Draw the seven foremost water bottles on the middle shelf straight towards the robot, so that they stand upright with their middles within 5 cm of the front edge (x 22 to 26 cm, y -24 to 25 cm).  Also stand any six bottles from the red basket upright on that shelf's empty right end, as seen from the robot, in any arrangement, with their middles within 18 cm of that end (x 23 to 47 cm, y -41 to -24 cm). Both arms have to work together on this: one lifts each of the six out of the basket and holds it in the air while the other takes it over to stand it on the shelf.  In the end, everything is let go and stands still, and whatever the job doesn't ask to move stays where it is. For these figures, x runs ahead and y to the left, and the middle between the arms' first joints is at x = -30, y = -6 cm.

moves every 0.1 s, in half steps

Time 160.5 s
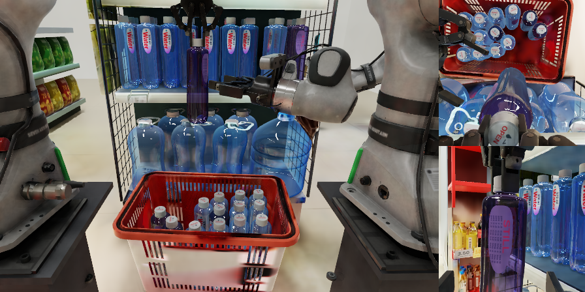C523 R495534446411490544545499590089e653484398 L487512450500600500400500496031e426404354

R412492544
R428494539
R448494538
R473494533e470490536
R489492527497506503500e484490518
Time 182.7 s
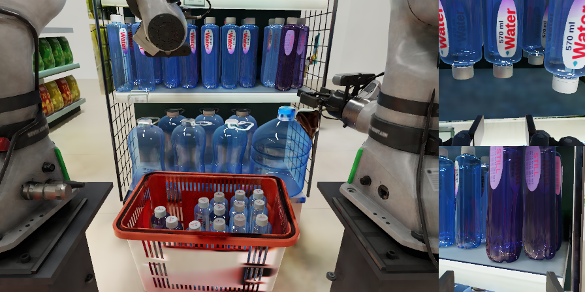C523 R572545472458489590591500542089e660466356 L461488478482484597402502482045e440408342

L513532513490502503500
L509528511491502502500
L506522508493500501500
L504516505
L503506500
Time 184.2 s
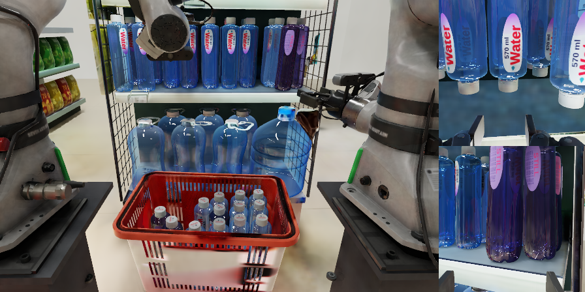C523 R572545472458489590591500542089e660466356 L462492480483488598402501483045e438407347

L499498496
L499500496
L499502496
L499504496
L500504497
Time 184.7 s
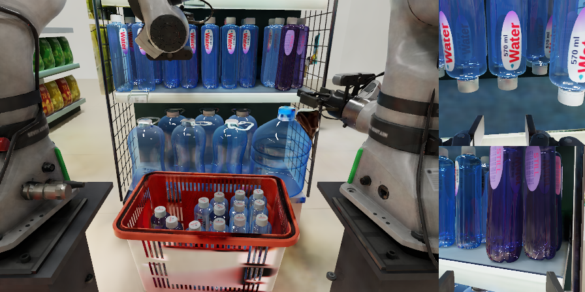C523 R572545472458489590591500542089e660466356 L462491479483488598401500483045e439407346

L497504513
L496502527
L489502561
L484502597
L480506620
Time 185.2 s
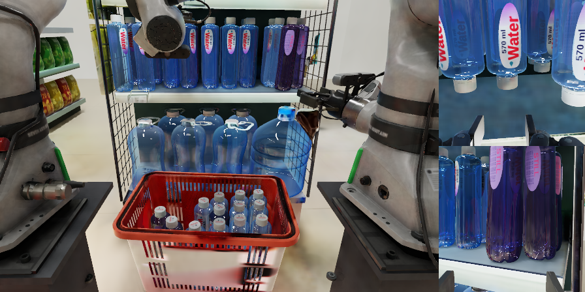C523 R572545472458489590591500542089e660466356 L461490483485486598401498484045e438407349

L478514633496496495500
L480520626495496494500
L481524618495496494500
L483524595493494495500
L486522577493494495500
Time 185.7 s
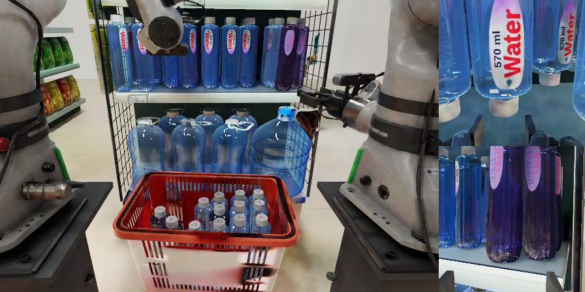C523 R572545472458489590591500542089e660466356 L458490502485486598401499484045e427407371

L491524555495496497500
L495526538
L493522526
L492520522
L491514520
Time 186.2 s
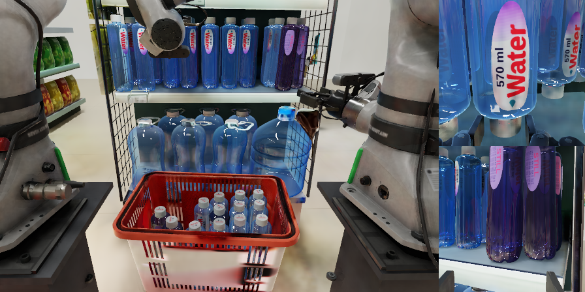C523 R572545472458489590591500542089e660466356 L458492505484488598401500484045e423408378

L491510520
L491508520500496500460
L491506520500496500460
L493498519499498498460
L496490514499498498469
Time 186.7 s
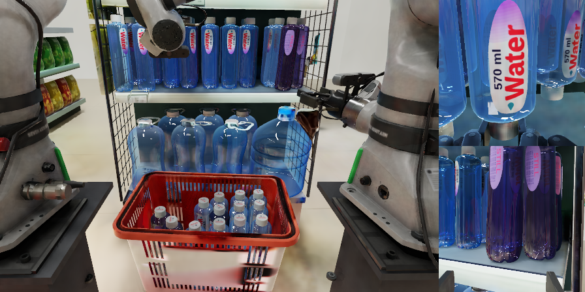C523 R572545472458489590591500542089e660466356 L457492507483487598401500483030e422408380

L498488507499500498471
L498484504499500498471
L500484503499500498471
L500484503
L500484500
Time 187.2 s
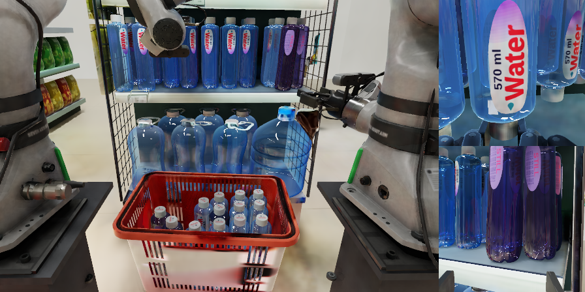C523 R572545472458489590591500542089e660466356 L457492508483488598401500483030e421408381

L500484500
L500484500
L500484500
L499484498
L499484496
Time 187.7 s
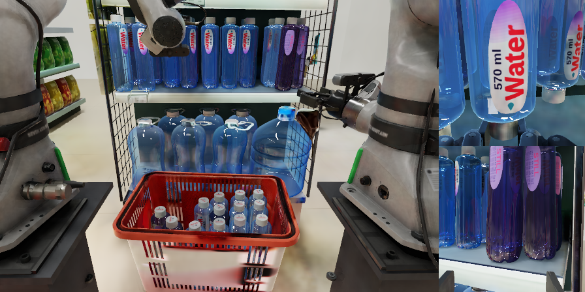C523 R572545472458489590591500542089e660466356 L457492508483490598401500483030e422408380

L498484494
L499484496
L499484496
L499488496
L499494496
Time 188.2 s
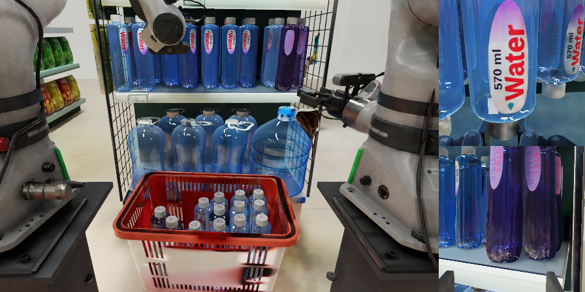C523 R572545472458489590591500542089e660466356 L457490508483489598401500483030e423408378

L497498497
L497502497
L497502497
hold
hold
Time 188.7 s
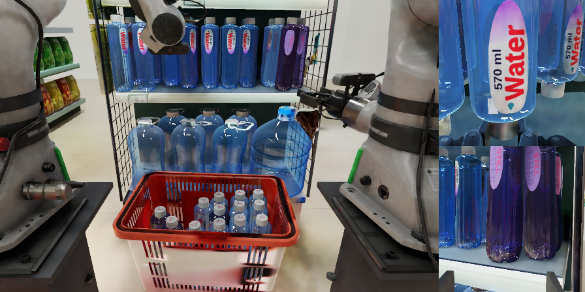C523 R572545472458489590591500542089e660466356 L457491507483489598401500483029e423408377

hold
hold
L500496500
L500494500
L500494500
L500494500
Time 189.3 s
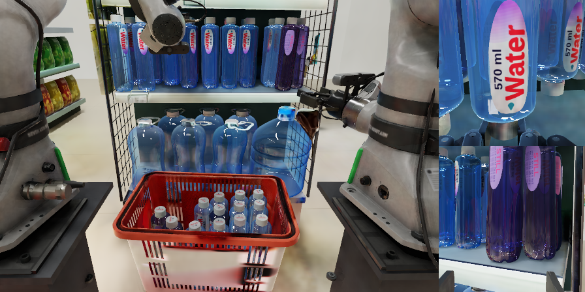C523 R572545472458489590591500542089e660466356 L457490507483488598401500483029e423408377

L500496500
hold
L498500494
L497500487
L496500467
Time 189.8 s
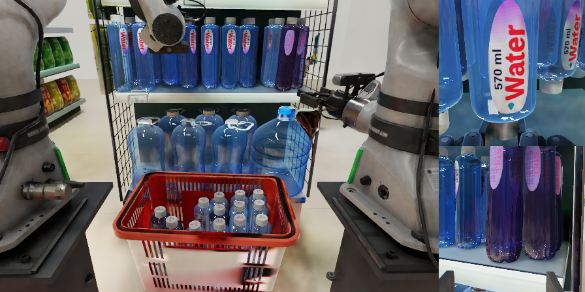C523 R572545472458489590591500542089e660466356 L457489507483488598402501483029e424407376

L496500449
L495500434
L495496426
L497492437
L500488450
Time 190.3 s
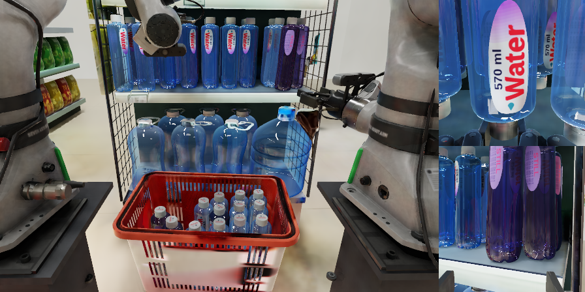C523 R572545472458489590591500542089e660466356 L455491496482489598402501482029e431406364

L503486469
L504490483
L505500493
L506512498
L507518502
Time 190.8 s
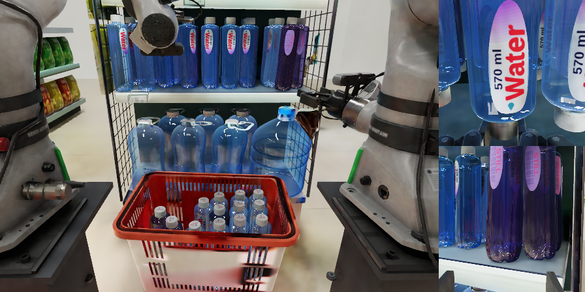C523 R572545472458489590591500542089e660466356 L455490493483487598402500483029e435406358

L507520502
L508516504
L508514506
L506510508499500498517
L506508508499500498517
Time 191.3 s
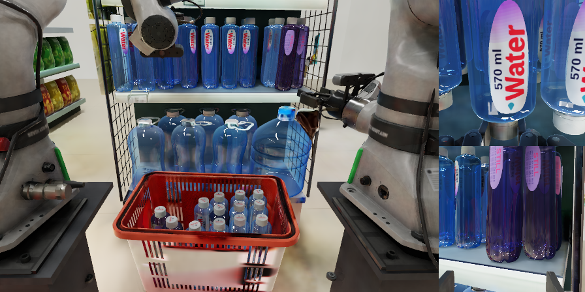C523 R572545472458489590591500542089e660466356 L455490493483487598402500483033e435406359

L506506508499500498517
L508510506496502498509
L512520490493502498500
L512522474493502498500
L524524438492502499500
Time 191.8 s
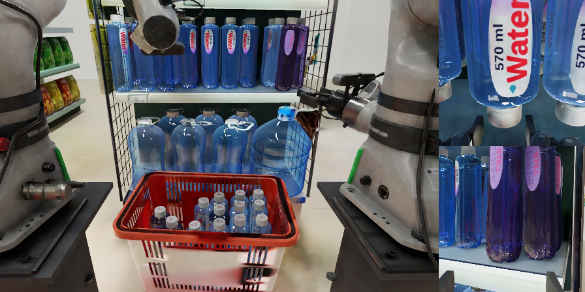C523 R572545472458489590591500542089e660466356 L455488492482485597402501482046e435406357

L530524405492500499500
L570524403492498499500
L603518412493496501500
L625518438494494502500
L628520464493492504500
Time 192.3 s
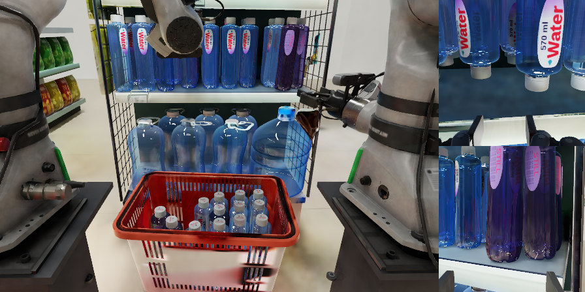C523 R572545472458489590591500542089e660466356 L471487476481481596402501481046e439408349

L593530490487490500500
L546544527481488495500
L508554556476486494500
L496552555478490495500
L500550541479494497500e456512604
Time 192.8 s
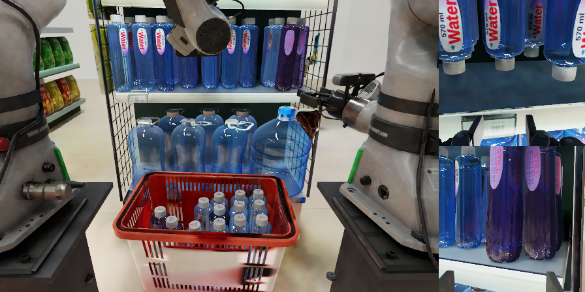C523 R572545472458489590591500542089e660466356 L478487477477481595403502477046e432407368

L505544525483498498500
L512534514486500502500
L513528510488502502500
L513526510490502503500
L513526510490502501500
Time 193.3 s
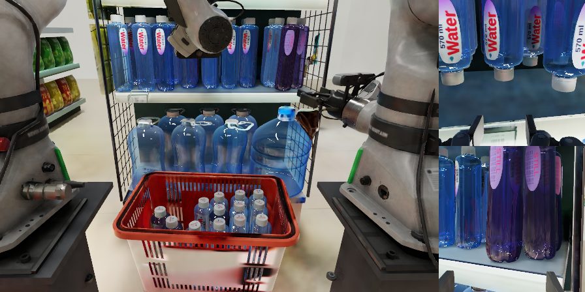C523 R572545472458489590591500542089e660466356 L478489479476484596403501476046e430407373

L509524508490500501500
L505518506494500499500
L503508503
Le503500497
L500496497
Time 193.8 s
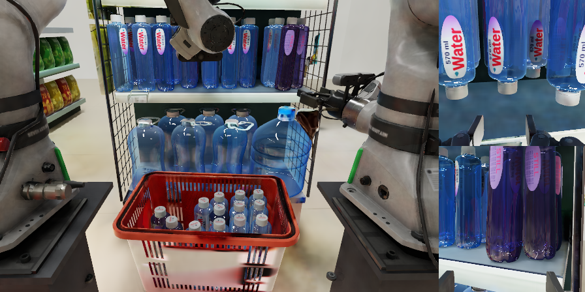C523 R572545472458489590591500542089e660466356 L479493480476489597403500476046e428408378

L501492494
L499490496
L497492497
L496492498
L496494498
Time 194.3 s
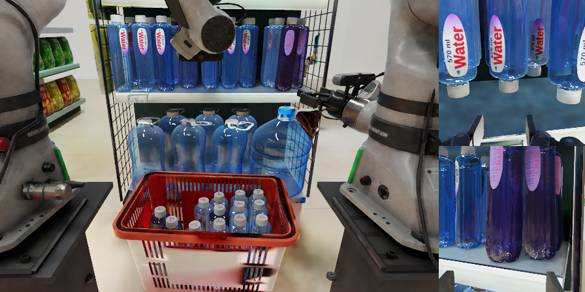C523 R572545472458489590591500542089e660466356 L480492480476489596403500476046e428408378

L496494498
L496496498
L497496497
hold
L497502497
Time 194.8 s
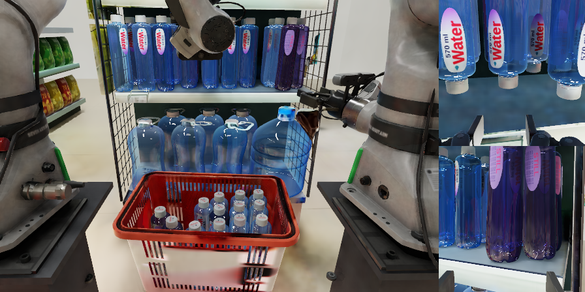C523 R572545472458489590591500542089e660466356 L480491480476487596403500476046e429408377

L497506497
L497508497
L497508497
L499506498
L500504500
